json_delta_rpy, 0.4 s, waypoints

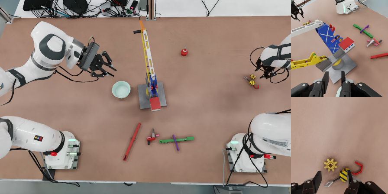R 443 -682 73, -1 -1 -100, -94 -33 1, 54. L 312 197 315, -15 -71 -69, -87 43 -26, 28. Camera -124 9 1060, 38 3 -93, 2 -100 -3

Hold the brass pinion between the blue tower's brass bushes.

{"right": {"position": {"x": 13.0, "y": 0.9, "z": -4.6}, "rotation": {"roll": 1.1, "pitch": -0.6, "yaw": 0.5}, "grip": 0.62}, "left": {"position": {"x": 1.0, "y": -1.0, "z": 2.1}, "rotation": {"roll": 0.0, "pitch": 0.0, "yaw": -0.1}, "grip": 0.32}}
